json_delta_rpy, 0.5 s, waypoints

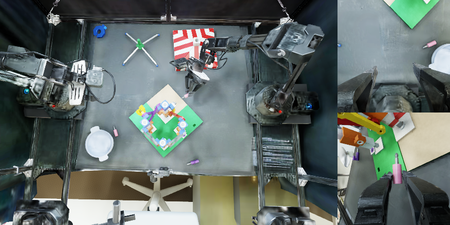R 23 -101 82, -75 35 -56, 66 32 -68, 13. L -10 257 213, 1 -35 -94, -100 0 0, 56. Camera -218 -22 935, 18 1 -98, 3 -100 0

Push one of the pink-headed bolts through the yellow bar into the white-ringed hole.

{"right": {"position": {"x": -42.6, "y": 33.5, "z": -4.7}, "rotation": {"roll": 2.4, "pitch": 3.3, "yaw": 14.0}, "grip": 0.00}, "left": {"rotation": {"roll": 0.0, "pitch": 0.1, "yaw": 0.0}}}
